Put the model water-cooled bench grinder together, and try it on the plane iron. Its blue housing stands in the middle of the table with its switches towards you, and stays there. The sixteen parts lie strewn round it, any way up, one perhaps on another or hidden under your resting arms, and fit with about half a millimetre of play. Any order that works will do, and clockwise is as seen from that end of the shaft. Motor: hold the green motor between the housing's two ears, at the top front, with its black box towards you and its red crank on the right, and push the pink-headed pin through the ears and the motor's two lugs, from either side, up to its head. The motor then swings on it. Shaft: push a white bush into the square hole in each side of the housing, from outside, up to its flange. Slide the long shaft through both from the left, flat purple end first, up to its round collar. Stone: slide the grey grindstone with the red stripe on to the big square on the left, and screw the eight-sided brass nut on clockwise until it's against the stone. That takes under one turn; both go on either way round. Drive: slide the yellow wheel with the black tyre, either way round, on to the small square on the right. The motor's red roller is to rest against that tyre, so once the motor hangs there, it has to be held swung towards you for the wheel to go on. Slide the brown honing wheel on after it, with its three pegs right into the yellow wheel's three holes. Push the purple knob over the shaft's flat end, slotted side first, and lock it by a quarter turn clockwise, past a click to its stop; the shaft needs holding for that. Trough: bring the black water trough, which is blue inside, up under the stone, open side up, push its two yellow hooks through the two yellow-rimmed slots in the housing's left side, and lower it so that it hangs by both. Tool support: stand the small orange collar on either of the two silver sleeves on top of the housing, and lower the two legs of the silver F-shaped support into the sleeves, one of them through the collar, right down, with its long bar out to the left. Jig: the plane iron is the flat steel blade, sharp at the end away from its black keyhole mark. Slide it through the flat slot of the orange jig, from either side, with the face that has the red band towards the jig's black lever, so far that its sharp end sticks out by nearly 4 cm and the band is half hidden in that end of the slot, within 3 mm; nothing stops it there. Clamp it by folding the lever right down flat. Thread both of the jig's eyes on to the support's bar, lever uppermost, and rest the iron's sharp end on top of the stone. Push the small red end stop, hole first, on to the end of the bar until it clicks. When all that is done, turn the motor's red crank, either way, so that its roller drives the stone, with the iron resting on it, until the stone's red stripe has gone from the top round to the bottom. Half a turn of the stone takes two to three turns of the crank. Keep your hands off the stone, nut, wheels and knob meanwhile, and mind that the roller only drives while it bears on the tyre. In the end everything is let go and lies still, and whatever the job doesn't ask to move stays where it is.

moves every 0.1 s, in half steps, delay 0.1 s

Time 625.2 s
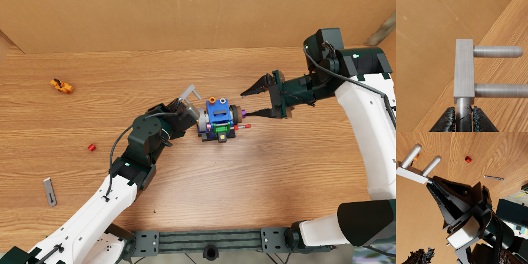C568 R527622315417556503515528405041 L487641329536527589558568456010

R498484499507500498500 L545480473533534534491
R498490499 L544480471533534534491
R500496500 L544482471535534533491
L543482468535532533491
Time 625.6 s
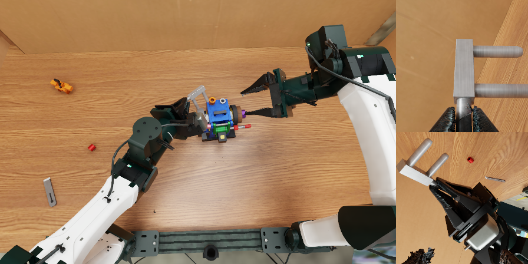C568 R527620315418556505515531406041 L493637327546519587539583461010

L543482468538532532491
L541484466538530532491
L540484465538530532491
L540488465538528532491
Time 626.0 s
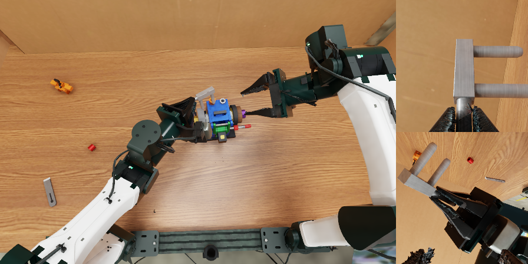C568 R527620315418557505515531406041 L497633325554512583522593472010

L538484464540528531491
L538486462540528531491
L537490460540526531491
L537490460541524529491
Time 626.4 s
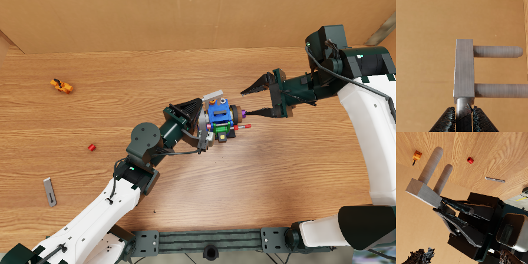C568 R527620315418557505515531406041 L502629321564505577503600492010

L528496467529518521491
L523498470527516520491
L523498470526516517491
L523496470526516515491
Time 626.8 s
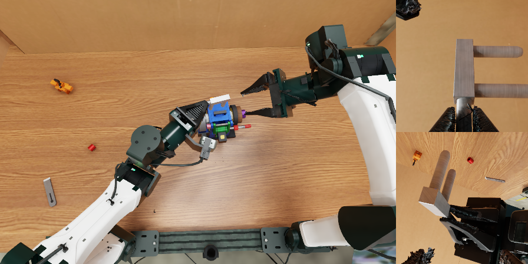C568 R527620315418557505515531406041 L505627319569501573492599507010

L520500473520514511491
L517504474518512510491
L517504474518512510491
L518504472518512510491
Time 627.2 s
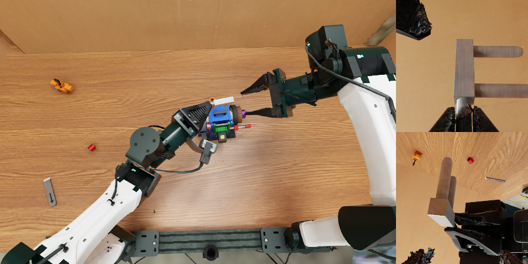C568 R527620315418557505515531406041 L507624316573496568486597521010

L517506476516510510491
L514506477512510508491
L511508480509508505491
L510508482505506504491
